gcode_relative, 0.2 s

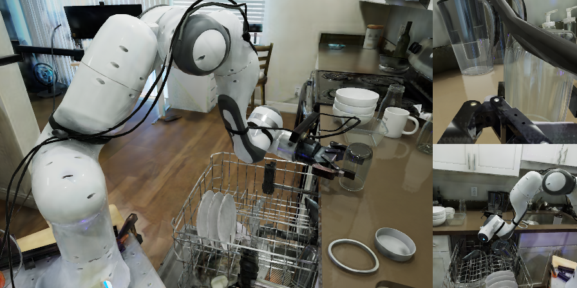R 650 -230 81, 25 -97 1, -95 -25 -17, 68. Camera -30 -507 493, 52 71 -48, 81 -59 1

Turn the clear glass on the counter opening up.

G91 G1 X-0.4 Y-0.3 Z-0.7 A4.9 B-19.3 C-0.6 S27.7
